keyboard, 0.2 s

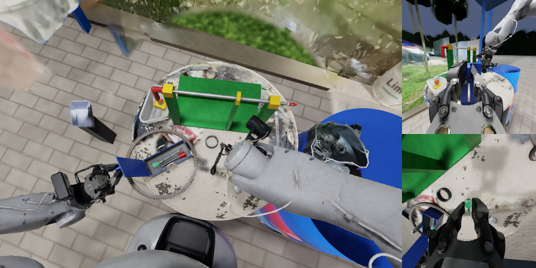R 116 739 148, 2 95 31, 79 17 -59, 15. L -223 623 83, 77 -49 42, 47 0 -88, 6. Camera 805, 0 96 28, 100 0 0

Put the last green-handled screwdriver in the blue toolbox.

R> r3 x15 L> x6
